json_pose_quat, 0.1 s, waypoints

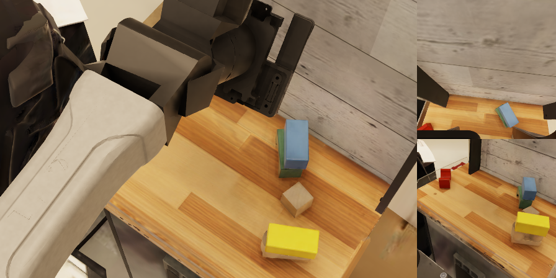R 322 28 210, 73 5 -69, 10 -99 3, 74. Camera -16 -172 819, 37 27 -89, 59 -81 0
{"arm": {"position": [0.322, 0.028, 0.210], "rotation": [0.007, -0.916, -0.054, -0.397], "gripper": 0.074}}

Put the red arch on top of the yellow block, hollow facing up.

{"arm": {"position": [0.291, 0.076, 0.162], "rotation": [0.041, -0.925, -0.157, -0.345]}}
